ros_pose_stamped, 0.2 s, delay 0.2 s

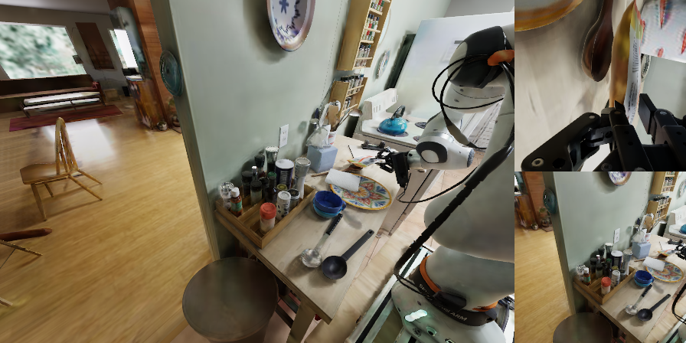R 398 -499 85, 86 -12 -49, 50 4 86, 21. Camera 107 482 568, 67 -48 -57, -59 -81 0
pose: {position: {x: 0.3975, y: -0.4989, z: 0.0846}, orientation: {x: 0.619, y: 0.602, z: 0.308, w: 0.398}}
gripper: {position: 0.0207}

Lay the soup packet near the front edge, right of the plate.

pose: {position: {x: 0.2957, y: -0.5623, z: 0.0743}, orientation: {x: 0.652, y: 0.537, z: 0.313, w: 0.435}}
gripper: {position: 0.0001}
